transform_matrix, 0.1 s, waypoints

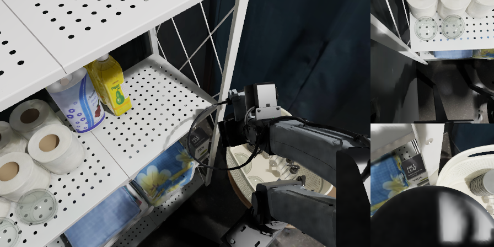R 210 -332 16, 50 -25 -83, -43 -90 1, 77. L 194 247 309, 47 -2 -88, -1 -100 2, 98. Camera 38 2 599, 40 -35 -85, -66 -75 0
right matrix: 0.752 -0.433 0.497 0.210 -0.355 -0.901 -0.247 -0.332 0.555 0.009 -0.832 0.016; gripper: 0.077
left matrix: 0.884 -0.006 0.468 0.194 0.002 -1.000 -0.016 0.247 0.468 0.015 -0.884 0.309; gripper: 0.098

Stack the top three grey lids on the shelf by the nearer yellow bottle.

right matrix: 0.762 -0.484 0.430 0.243 -0.422 -0.875 -0.238 -0.259 0.491 0.000 -0.871 0.050; gripper: 0.071
